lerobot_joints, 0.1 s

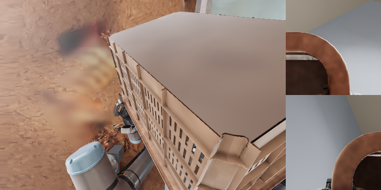R joints -1 -111 121 -296 -44 39, 323 -373 990, 72 19 67, 55 43 -72, 25. L joints 28 -59 118 -306 -46 82, 471 78 760, 74 8 67, -36 89 28, 24. Camera 421 -38 1290, 10 6 -99, -2 -100 -6
{"right_j1.pos": -1.1, "right_j2.pos": -111.4, "right_j3.pos": 121.1, "right_j4.pos": -296.0, "right_j5.pos": -43.6, "right_j6.pos": 39.5, "right_grip.pos": 28, "left_j1.pos": 28.4, "left_j2.pos": -59.5, "left_j3.pos": 117.6, "left_j4.pos": -306.0, "left_j5.pos": -46.2, "left_j6.pos": 82.3, "left_grip.pos": 28}

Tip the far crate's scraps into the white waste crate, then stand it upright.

{"right_j1.pos": -2.9, "right_j2.pos": -111.7, "right_j3.pos": 120.2, "right_j4.pos": -294.9, "right_j5.pos": -46.7, "right_j6.pos": 40.7, "right_grip.pos": 0, "left_j1.pos": 29.3, "left_j2.pos": -61.1, "left_j3.pos": 115.8, "left_j4.pos": -303.4, "left_j5.pos": -49.1, "left_j6.pos": 82.4, "left_grip.pos": 0}
